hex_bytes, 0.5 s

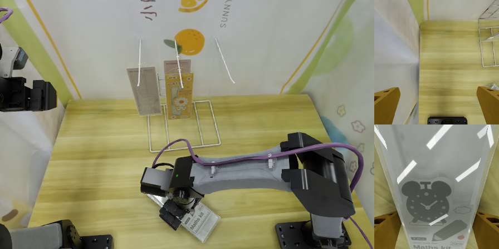R 10 689 172, 0 100 1, 62 -1 78, 85. L -346 393 322, -4 88 47, 100 0 7, 93. Camera 709, 2 83 56, 100 -3 0

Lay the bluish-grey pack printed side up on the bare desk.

8107ED7FE7FB823802000800800800800800800000
